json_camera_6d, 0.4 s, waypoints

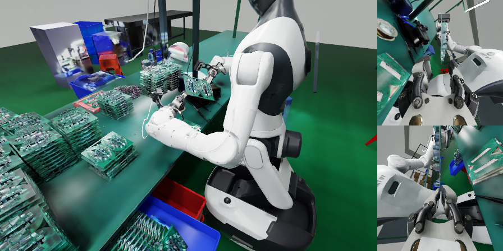R 117 -258 1078, -30 67 -68, -43 54 72, 4. L -27 -147 912, 41 -59 69, 43 -55 -72, 40. Camera 703, 0 -79 -62
{"right": {"position": [0.117, -0.258, 1.078], "rotation": [-0.853, -0.507, -0.123, -0.426, 0.541, 0.725], "gripper": 0.004}, "left": {"position": [-0.027, -0.147, 0.912], "rotation": [-0.804, -0.593, -0.031, 0.430, -0.546, -0.719], "gripper": 0.040}}

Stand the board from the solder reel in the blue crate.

{"right": {"position": [0.118, -0.258, 1.078], "rotation": [-0.853, -0.507, -0.124, -0.427, 0.541, 0.725], "gripper": 0.000}, "left": {"position": [-0.009, -0.171, 0.941], "rotation": [-0.802, -0.597, -0.032, 0.429, -0.537, -0.726], "gripper": 0.040}}
